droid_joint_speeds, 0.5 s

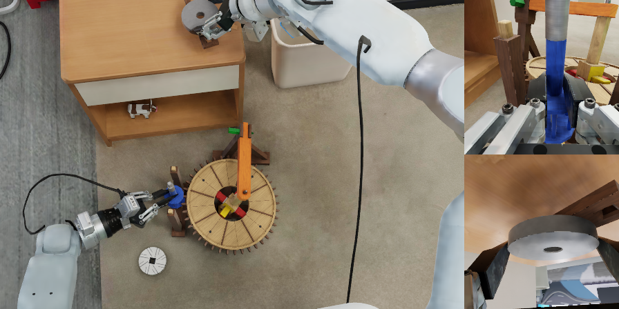R joints 39 70 -87 56 -88 29 27, 744 15 499, 41 58 -71, -82 58 0, 80. L joints 40 -53 19 -44 -47 -38 65, 466 147 176, 31 -93 -17, -95 -32 0, 15. Camera 97 64 1443, 33 -6 -94, -18 -98 0

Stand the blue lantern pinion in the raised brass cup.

[0.00, 0.00, 0.00, 0.00, 0.00, 0.00, 0.00, 0.61, 0.03, -0.08, -0.17, 0.08, 0.11, 0.00, 0.08, 1.00]
